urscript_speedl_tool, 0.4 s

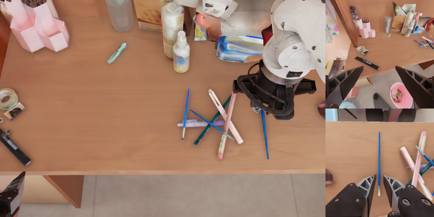R 181 682 364, 0 100 1, -100 0 3, 16. L -304 604 202, 21 59 78, 96 1 -27, 80. Camera 703, -3 88 47, 100 4 0

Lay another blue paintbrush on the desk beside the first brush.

speedl(in_tool([0.049, 0.091, -0.066, 0.01, 0.01, 0.65]), a=5) # right
rq_move(201) # right
speedl(in_tool([0.000, 0.000, 0.000, 0.00, 0.00, 0.00]), a=5) # left
rq_move(0) # left
